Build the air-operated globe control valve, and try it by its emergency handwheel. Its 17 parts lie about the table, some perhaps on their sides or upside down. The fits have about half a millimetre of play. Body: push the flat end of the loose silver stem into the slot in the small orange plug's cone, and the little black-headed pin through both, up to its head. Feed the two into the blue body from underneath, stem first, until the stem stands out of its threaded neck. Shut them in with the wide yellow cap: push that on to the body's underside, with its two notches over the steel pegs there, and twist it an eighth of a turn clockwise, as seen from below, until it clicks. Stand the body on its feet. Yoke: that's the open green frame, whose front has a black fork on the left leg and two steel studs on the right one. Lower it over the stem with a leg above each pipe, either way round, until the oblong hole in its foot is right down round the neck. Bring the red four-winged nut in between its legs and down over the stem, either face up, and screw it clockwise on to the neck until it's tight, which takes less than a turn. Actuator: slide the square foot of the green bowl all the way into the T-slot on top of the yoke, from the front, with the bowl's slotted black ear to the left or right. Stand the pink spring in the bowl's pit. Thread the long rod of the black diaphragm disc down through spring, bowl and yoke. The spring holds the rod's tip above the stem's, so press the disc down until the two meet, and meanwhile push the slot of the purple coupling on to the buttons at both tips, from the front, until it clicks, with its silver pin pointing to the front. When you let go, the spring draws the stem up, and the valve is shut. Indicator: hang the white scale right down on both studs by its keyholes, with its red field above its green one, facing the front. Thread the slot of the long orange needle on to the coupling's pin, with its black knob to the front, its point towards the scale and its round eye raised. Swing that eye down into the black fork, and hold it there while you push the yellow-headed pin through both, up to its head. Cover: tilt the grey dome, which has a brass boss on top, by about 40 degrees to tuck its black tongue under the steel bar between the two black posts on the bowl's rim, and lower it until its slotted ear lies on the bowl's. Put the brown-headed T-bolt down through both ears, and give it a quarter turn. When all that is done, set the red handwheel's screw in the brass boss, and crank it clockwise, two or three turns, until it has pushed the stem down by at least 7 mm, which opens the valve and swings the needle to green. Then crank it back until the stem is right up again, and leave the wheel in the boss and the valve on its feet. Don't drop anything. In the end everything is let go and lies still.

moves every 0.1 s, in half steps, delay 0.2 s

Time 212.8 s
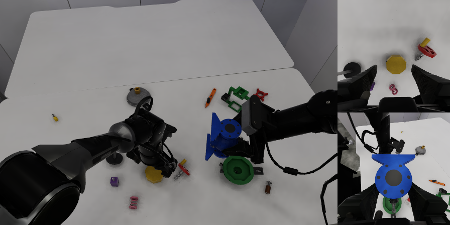C553 R534625325431570515517496598060 L488662323500600501588500453085

hold
hold
hold
hold
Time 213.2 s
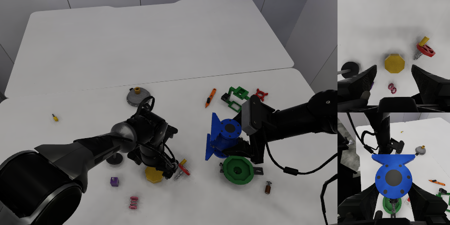C553 R534625325431570515517496598060 L489662322500600500588500453085

L500512500500502500487
L502522500500502500487
L502528500500502500493
L502528498
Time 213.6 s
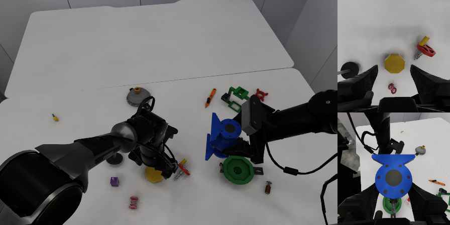C553 R534625325431570515517496598060 L489663322500600500588500452076

L502524498
L500522498
L500522498
L500524498
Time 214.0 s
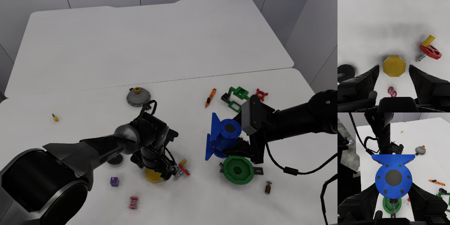C553 R534625325431570515517496598060 L489666322499600499588500452073

L500520498
L500512498
L500508500
L498506500
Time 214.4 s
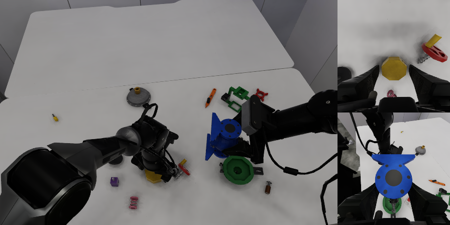C553 R534625325431570515517496598060 L489669322500600499588500452073

L498506500
L498504500
hold
hold
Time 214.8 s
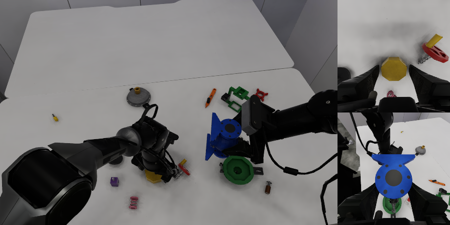C553 R534625325431570515517496598060 L489669322500600499588500452073

hold
hold
hold
L500500500500500500460
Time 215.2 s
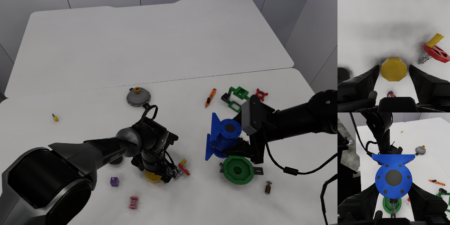C553 R534625325431570515517496598060 L489670322500600499588500452073

L500500500500500500460
L500500500500500500460
L500498500500500500460
L500498500500500500460
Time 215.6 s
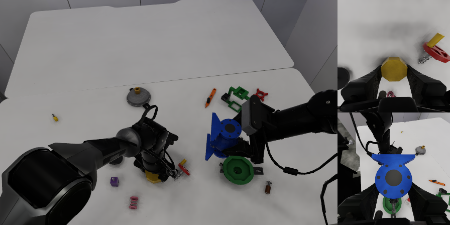C553 R534625325431570515517496598060 L489670322500600499588500452056

L500500500500500500460
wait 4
L500470500500496498490
L502438500498492496490
L502438502499492494490
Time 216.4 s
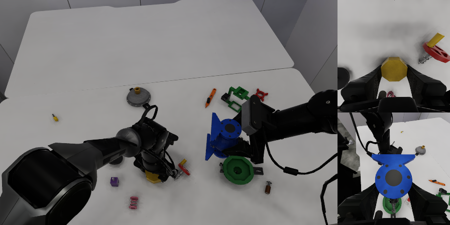C553 R534625325431570515517496598060 L489669322500600499588500452056

R521518514501508488490 L504446502495482487490
R541536530503516474490 L508458503492472483490
R537534530502516476490 L506472505493474485490
R546536543507520471490 L507470507494472483490
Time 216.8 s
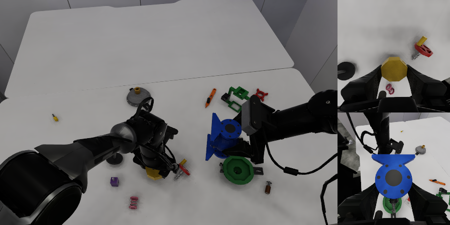C553 R535626326432572516518496598060 L490662321504600498590496456056

R553536550509522469490 L509464507492468479490
R544526543509518475490 L507468507494474483490
R551522552513522473490 L509464507492472481490
R556520560517524470490 L511460509490468479490
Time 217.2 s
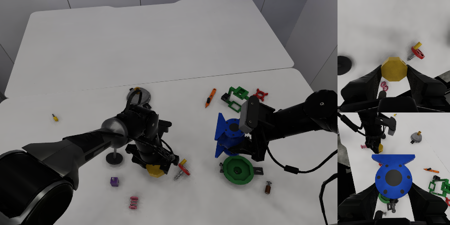C553 R542632331446581523527491596060 L491659322514599496594486470056

R545514553517520476490 L511466509494474483490
R546506561523520476490 L511460511494472481490
R549500571527520475490 L511456513492470479490
R540496560524516480490 L511462511492476481490
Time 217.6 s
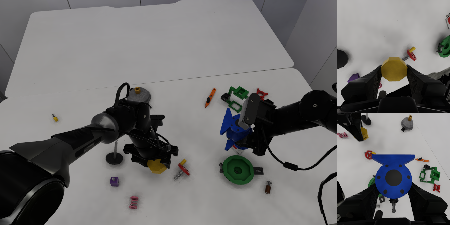C553 R550635337460586532535482592060 L493655323523597494596476485056

R539486570530516481490 L509456513492474479490
R538478578536516480490 L511450513492472477490
R531478570534512483490 L509456513494476481490
R520464577539508488490 L510454515492474479490
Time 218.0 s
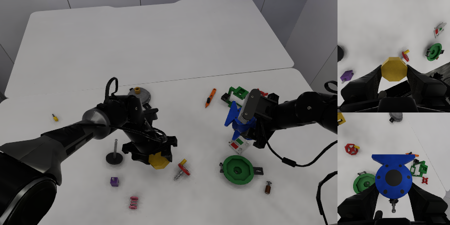C553 R556636346473586544541469586060 L494650324534594494594466500056

R511454584545506491490 L510448517491472475490
R505456571539504494490 L508454515492478479490
R488444573545498497490 L508446517492476477490
R474434576550492501490 L510438521493472473490
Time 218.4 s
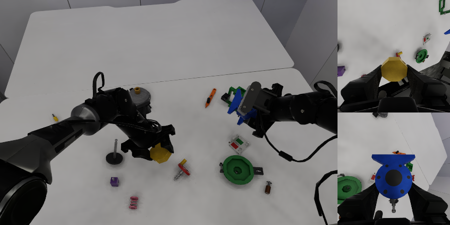C553 R560633356482579558544453577060 L495644326544590496589457515056

R459420580556486506490 L509428525491468467490
R450410579559482508490 L509420527492466465490
R444404571559480508490 L507416529490466465490
R441400562561480508490 L505414529490468463490
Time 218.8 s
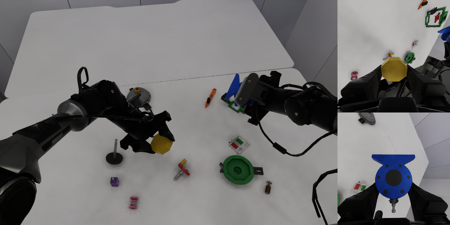C553 R557627366481566573542438566060 L496637330557582500578446531056

R440398552561480508490 L503410530490468463490
R439394546561482510490 L499408530492470461490
R430394531557476514490 L497404530492470461490
R422396518553470516490 L495400530494472461490
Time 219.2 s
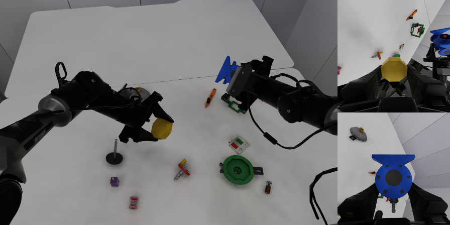C553 R548615376470542586540424551060 L497624335572569510557434549056

R412406499545462517490 L491398529494474461490
R405416484538458518490 L487398527494474459490
R425434482531466515490 L490422519497482470490
R424442472525464515490 L488420517497484470490
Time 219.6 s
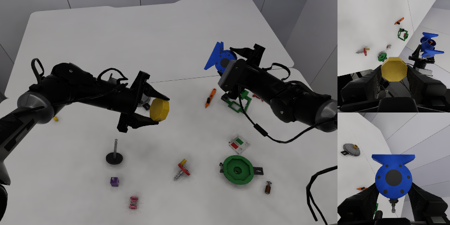C553 R537605378455522586539418542060 L495610341581554520534427560056

R421446464522460516490 L486414517497484468490
R431452467519464514490 L486424515499486472490
R426456454517458514490 L493444507500492482490
R421460446512454515490 L498466500501498490490
